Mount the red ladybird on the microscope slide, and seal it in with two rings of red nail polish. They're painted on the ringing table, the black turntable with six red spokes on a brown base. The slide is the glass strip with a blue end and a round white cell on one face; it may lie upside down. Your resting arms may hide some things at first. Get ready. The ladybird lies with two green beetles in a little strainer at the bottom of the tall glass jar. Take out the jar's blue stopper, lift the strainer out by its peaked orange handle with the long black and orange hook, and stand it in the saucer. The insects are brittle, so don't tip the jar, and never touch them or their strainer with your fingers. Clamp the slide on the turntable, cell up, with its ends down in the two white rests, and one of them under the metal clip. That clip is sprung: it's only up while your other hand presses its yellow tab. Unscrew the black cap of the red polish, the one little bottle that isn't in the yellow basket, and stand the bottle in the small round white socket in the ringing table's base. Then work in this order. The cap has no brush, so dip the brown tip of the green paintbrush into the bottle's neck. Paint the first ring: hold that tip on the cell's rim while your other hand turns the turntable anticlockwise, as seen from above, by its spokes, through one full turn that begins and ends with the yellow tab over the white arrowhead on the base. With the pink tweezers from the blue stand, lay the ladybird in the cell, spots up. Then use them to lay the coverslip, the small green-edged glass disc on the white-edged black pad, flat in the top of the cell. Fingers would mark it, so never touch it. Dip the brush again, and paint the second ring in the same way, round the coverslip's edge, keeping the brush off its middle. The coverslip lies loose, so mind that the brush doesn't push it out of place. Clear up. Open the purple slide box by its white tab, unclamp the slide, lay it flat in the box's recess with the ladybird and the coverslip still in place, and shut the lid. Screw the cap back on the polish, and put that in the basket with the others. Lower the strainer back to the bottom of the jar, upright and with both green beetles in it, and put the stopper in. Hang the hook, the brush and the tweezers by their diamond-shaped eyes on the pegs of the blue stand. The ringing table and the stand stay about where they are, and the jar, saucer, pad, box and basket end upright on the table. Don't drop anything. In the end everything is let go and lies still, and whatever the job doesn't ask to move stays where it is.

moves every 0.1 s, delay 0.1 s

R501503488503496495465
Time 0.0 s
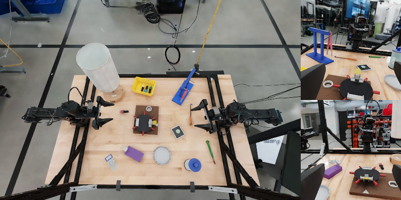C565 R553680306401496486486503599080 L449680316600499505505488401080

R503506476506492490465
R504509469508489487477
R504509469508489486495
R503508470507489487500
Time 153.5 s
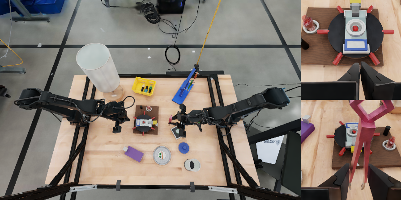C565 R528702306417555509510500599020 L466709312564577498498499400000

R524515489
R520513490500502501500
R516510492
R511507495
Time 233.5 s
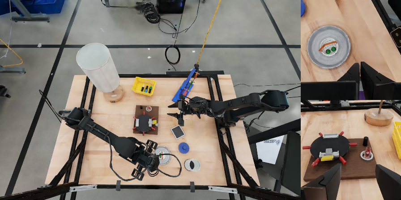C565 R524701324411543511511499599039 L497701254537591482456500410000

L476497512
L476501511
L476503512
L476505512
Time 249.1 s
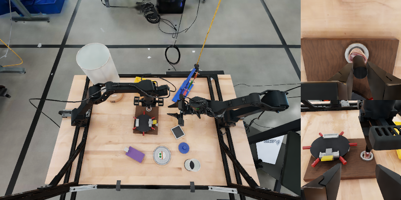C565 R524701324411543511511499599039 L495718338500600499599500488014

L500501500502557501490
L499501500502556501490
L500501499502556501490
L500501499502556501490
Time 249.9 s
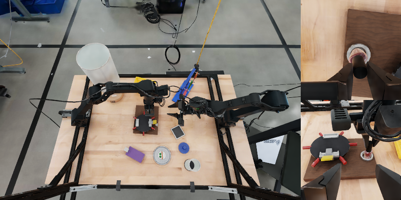C565 R524701324411543511511499599039 L495718338500600500493500400014

hold
L499502500
hold
hold
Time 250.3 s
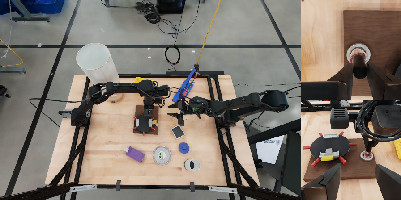C565 R524701324411543511511499599039 L495718338500600501496501400014

L499495499
L499489500
L499485500
L500484500
L500490500
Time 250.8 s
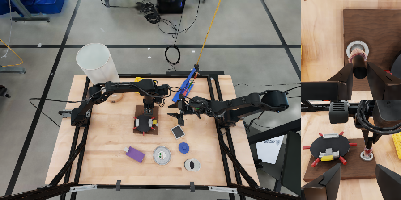C565 R524701324411543511511499599039 L495714338499600500496500400014

L500496500
hold
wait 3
L499490499499497498490
L498479499498494496490
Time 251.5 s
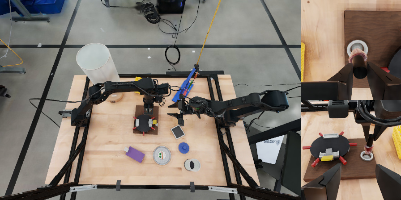C565 R524701324411543511511499599039 L495712338499600501497501400014

L498476498497489492490
L498480498496486489490
L497484497496484488490
L497484497495484488490
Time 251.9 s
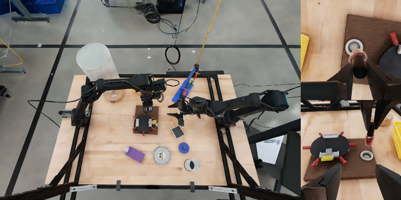C565 R524701324411543511511499599039 L494704338512599498515496401014

L497485497494484488490
L497488496494484489490
L497490497494484489490
L497490496493485488490
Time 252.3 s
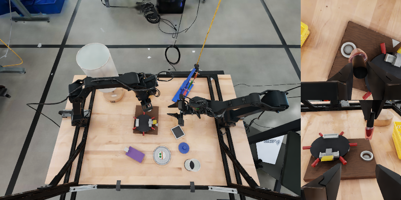C565 R524701324411543511511499599039 L493699336528596495535485408014

L497491497492485488490
L497493497491485488490
L498495497491486488490
L497496497491487488490
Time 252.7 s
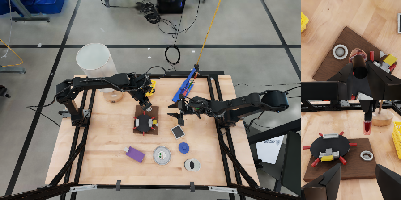C565 R524701324411543511511499599039 L492696335545589493550468419014

L497498497490487488490
L497500497489487488490
R489500502 L497501497488488488490
R478503505499501500500 L497502497488488488490
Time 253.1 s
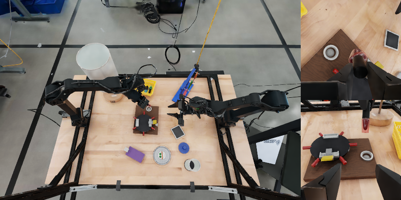C565 R522701324411544511511499599039 L491696334560579491557449435014

R472502506 L497505497488489488490
R473502507 L497507496487490488490
R484502504 L498504498492494493490
R486502503500500501500 L499504498493495494490
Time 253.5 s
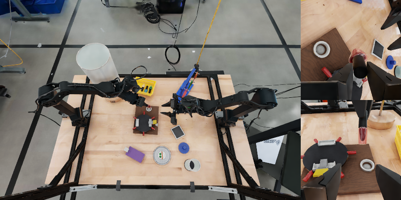C565 R513702327411543511512500599039 L490698333572568488556432453014

R485503503 L499505498493495493490
R484501503 L498507499492495493490
R488500503 L498505498494497495490
R491501502500501500500 L499504499496497496490
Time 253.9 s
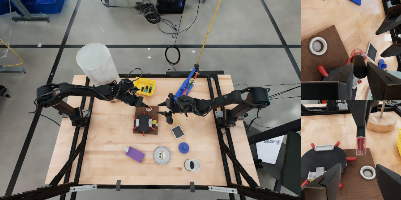C565 R507703328410543511512500599039 L489700333578561488553424462014

R492501502 L499504499496497497490
R493501502 L499503499496498497490
R494501501 L499503499497499497490
R494501501 L500502499498499497490
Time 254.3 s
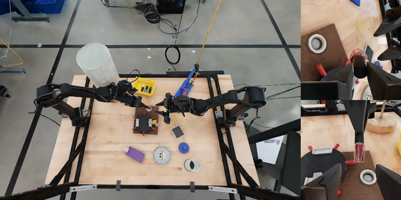C565 R504703328410543512513500599039 L489702332581557487551420468014

R495500501 L499503499497498498490
R495501501 L499502499497498498490
R495501501 L500502500498499498490
R497501500
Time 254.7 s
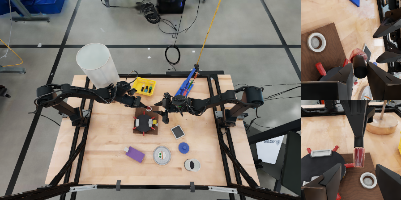C565 R502703329410543512513500599039 L489703332583555487550418471014

hold
hold
hold
R493503502
R487506503
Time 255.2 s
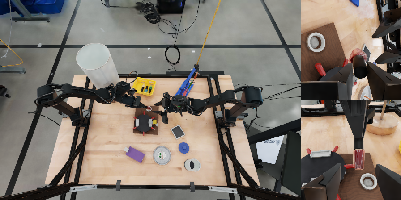C565 R501704329411543512513500599039 L489703332583554487549418471014

R486507503
R492504502
R494503501
R493503501
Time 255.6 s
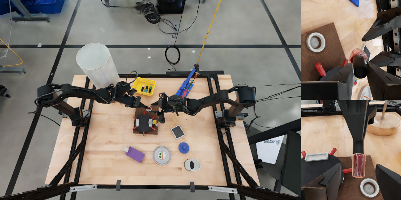C565 R497706330411543512513500599039 L489703332583554487549418471014

R493503501
R495503501
R495502500
R495502501
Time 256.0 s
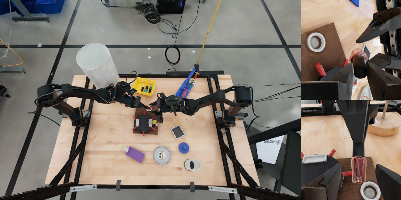C565 R495707330411543512513500599039 L489703332583554487549418471014

R495502501
R496502501
R498501501
R499501500500500500468
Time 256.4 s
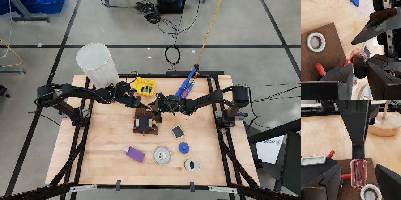C565 R493708331411543512513500599039 L489703332583554487549418471014

R500500500500500500468
R500500499500500500480
R500500500501500500491
R500500500501500500491
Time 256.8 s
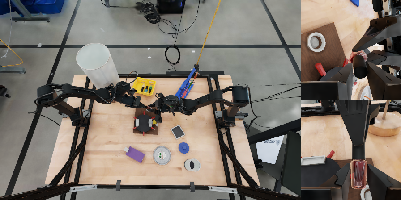C565 R493708331411543512513500599018 L489703332583554487549418471014

R500500499500500500491
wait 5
L500500500518510498490
L500499500535521496490
L500500500545527494490
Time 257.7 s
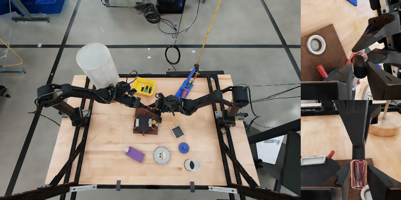C565 R493708330411543512513499599018 L489703332583555487541426447014

L500499499545527494490
L500499500527516497490
L500499500509506499490
hold
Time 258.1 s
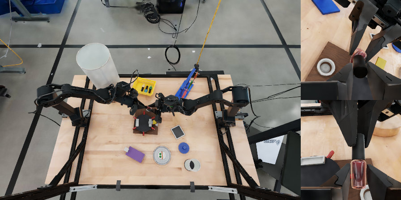C565 R493708331411543513514499599017 L489703332583555488520451415014

hold
hold
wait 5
L500500500507504499490
L500500500514508498490
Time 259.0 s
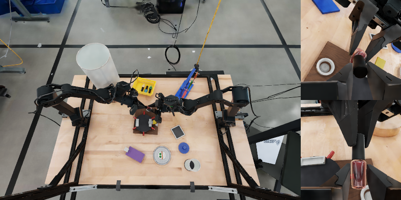C565 R493708331411543513514499599017 L488703332583555488517455412014

L500500500500500500490
L500500500500500500490
hold
L500500500504502499490
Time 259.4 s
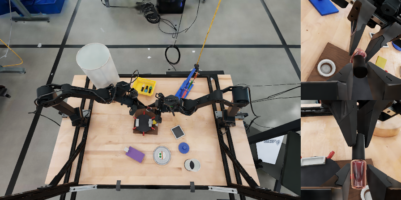C565 R493708331410543512514499599017 L488703332583555488514459410014

hold
hold
hold
hold
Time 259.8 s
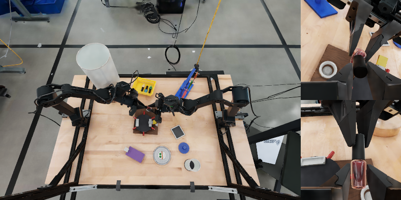C565 R493708331411543512514499599017 L488703332583555488514459410014

L500500500500500500518
L500500500500500500518
L500500500500500500515
hold
hold
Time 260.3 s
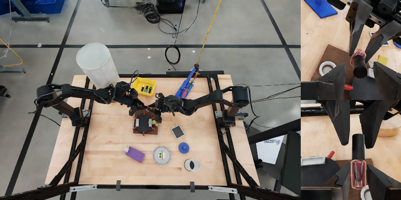C565 R493708331411543512514499599017 L488703332583555488514459410031

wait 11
L488494500
L476487501
L481493486503504499540
L492503470506508497540
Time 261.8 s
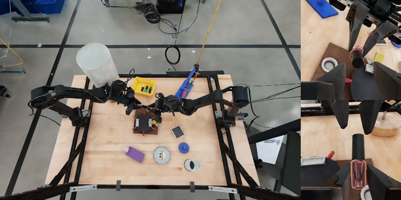C565 R493708331411543512514499599017 L482699331583554487513459410043

L498506468506508496535
R498502515499501495490 L500506472506506496516
R497503530498502490490 L500507471506506496506
R497501523498502493490 L500505480504504497500
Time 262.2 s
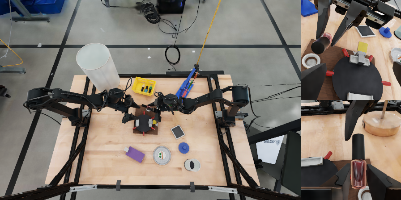C565 R493708336414549513515500599017 L482702318585550483501467406078

R498502521498502493490 L500505479504505497500
R496502528498502490490 L500507471505506497500
R497501523499502493490 L500506478504505498500
R497502523499501493490 L500506479504505497500
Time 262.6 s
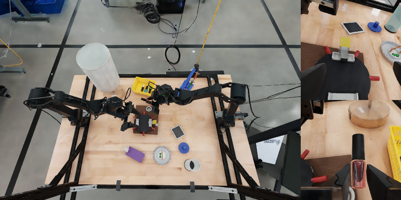C565 R492709346420558515518500598017 L482704309585548480493473404078

R496502528498502490490 L500507473505506496500
R498500524498502493490 L500506478504505498500
R498502520498502493490 L500505481504504498500
R496503527498502491490 L501506475505505497500
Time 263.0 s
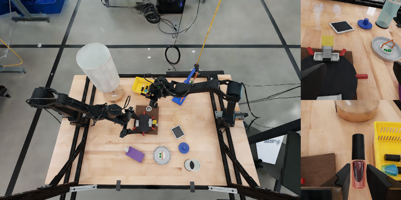C565 R490709354426566514520501598017 L482706300586546476485479403078

R496502534498503489490 L500508466507507496500
R496502533498502489490 L500509465507508496500
R496502531498502490490 L500508468506507496500
R497502528498502491490 L500507474505506497500
